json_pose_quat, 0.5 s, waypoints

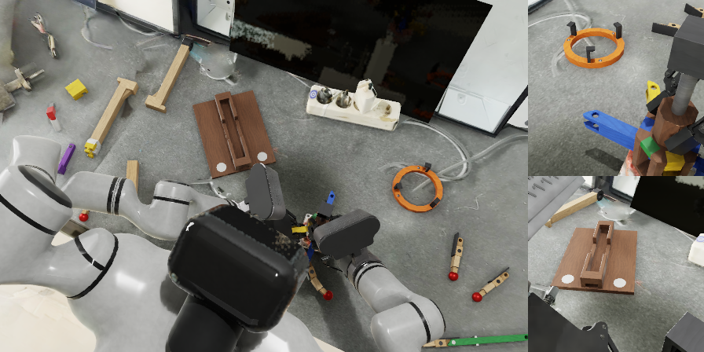R 296 -20 106, 43 56 -71, 80 -60 2, 27. L 271 13 54, 41 -52 -75, -78 -62 -1, 12. Camera 2 -65 1013, 32 19 -93, 51 -86 0
{"right": {"position": [0.296, -0.020, 0.106], "rotation": [0.165, -0.825, -0.417, -0.344], "gripper": 0.027}, "left": {"position": [0.271, 0.013, 0.054], "rotation": [0.152, 0.841, -0.408, 0.320], "gripper": 0.012}}

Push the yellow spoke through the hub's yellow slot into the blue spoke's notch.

{"right": {"position": [0.293, -0.019, 0.105], "rotation": [0.169, -0.824, -0.415, -0.346], "gripper": 0.037}, "left": {"position": [0.271, 0.013, 0.053], "gripper": 0.000}}
